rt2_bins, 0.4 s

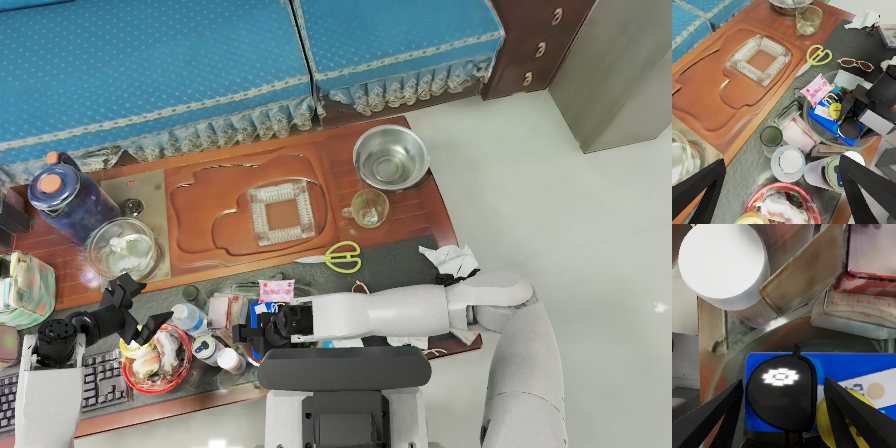R 309 204 92, -5 49 -87, 99 11 0, 65. L 356 399 320, 52 -52 -67, -70 -71 0, 90. Camera 80 1 1307, 41 1 -91, -2 -100 -2

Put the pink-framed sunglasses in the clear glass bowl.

0 132 118 151 131 126 112 69 128 128 128 128 128 128 2
